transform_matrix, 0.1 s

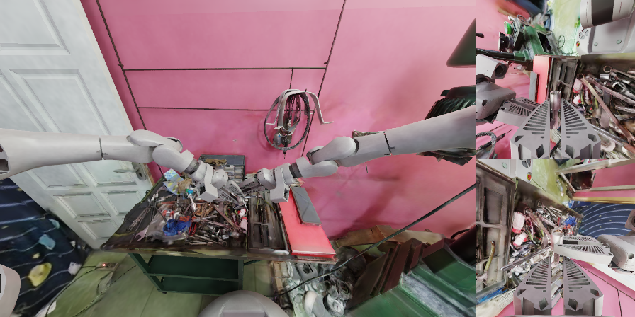R 497 13 221, 24 77 -59, -22 64 74, 29. L 458 23 211, 14 -65 -74, -10 74 -67, 25. Base. Camera 46 24 649, 86 1 -50, 1 -100 0
right matrix: -0.944 -0.224 0.240 0.497 0.044 0.637 0.770 0.013 -0.326 0.737 -0.592 0.221; gripper: 0.029
left matrix: -0.985 -0.098 0.141 0.458 -0.167 0.739 -0.653 0.023 -0.040 -0.666 -0.744 0.211; gripper: 0.025
base: 0.000 0.000 0.000

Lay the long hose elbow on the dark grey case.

right matrix: -0.945 -0.224 0.238 0.497 0.042 0.638 0.769 0.020 -0.324 0.737 -0.593 0.214; gripper: 0.030
left matrix: -0.985 -0.097 0.141 0.458 -0.166 0.739 -0.653 0.023 -0.041 -0.666 -0.745 0.211; gripper: 0.012
